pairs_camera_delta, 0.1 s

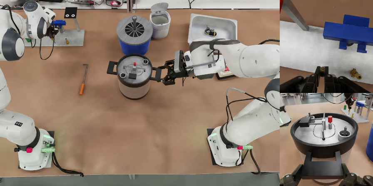R 101 -103 1221, -85 11 51, 14 -89 42, 77. L -576 -372 1449, -8 17 98, 98 -17 11, 13. Camera 1250, 2 -42 -91

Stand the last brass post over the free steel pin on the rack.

R: position x=+0 y=+0 z=+0 rotation rx=+0.0 ry=+0.0 rz=-0.1 grip=-40 | L: position x=+0 y=+1 z=+7 rotation rx=+0.1 ry=-0.1 rz=+0.0 grip=-12
